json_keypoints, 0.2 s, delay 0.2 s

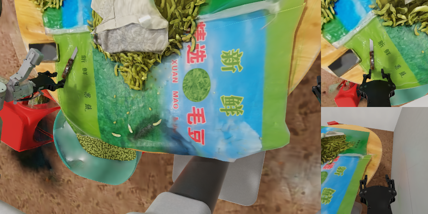R 467 -339 151, 79 20 -57, 27 -96 3, 70. L 377 562 61, 13 -7 -99, -49 -87 -1, 39. Camera 524 -177 850, -23 35 -91, 5 -93 -37
{"right": {"points": [371.3, -363.6, 220.0, 454.5, -295.9, 149.9, 478.7, -382.6, 152.8]}, "left": {"points": [361.1, 570.5, 179.2, 362.2, 536.7, 60.3, 391.4, 587.9, 60.7]}}

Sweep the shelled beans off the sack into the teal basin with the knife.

{"left": {"points": [376.0, 580.8, 155.4, 366.9, 552.5, 35.6, 396.1, 602.4, 35.5]}}
